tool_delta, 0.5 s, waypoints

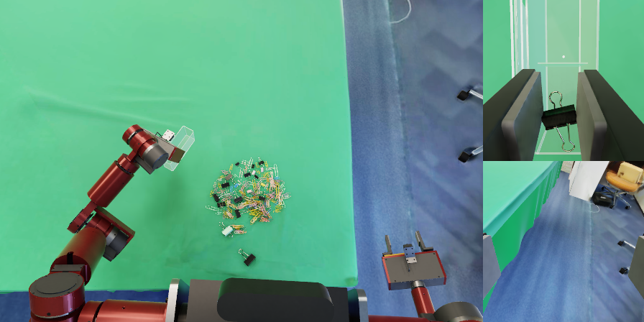R 487 1162 256, 3 37 93, 96 -27 8, 78. L -237 1172 558, 17 94 29, 86 0 -51, 19. Camera 1262, 0 92 40, 100 0 0

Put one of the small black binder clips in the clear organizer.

L489501531500500500496
